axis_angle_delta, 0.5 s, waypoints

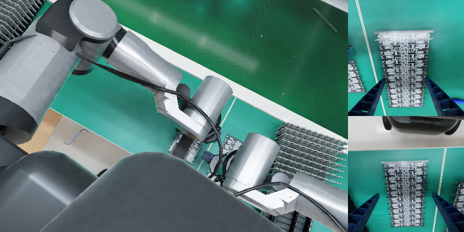R 246 -95 25, 0 0 -100, -9 100 0, 100. L 294 42 23, 0 0 -100, -10 100 0, 76. Camera 134 5 880, 18 13 -98, 57 -82 0

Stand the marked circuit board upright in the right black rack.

right position: 0.0 0.0 0.0; gripper: 10.1
left position: 0.1 -0.1 -0.7; rotation: 0.49 0.61 0.62 0.1; gripper: 9.1
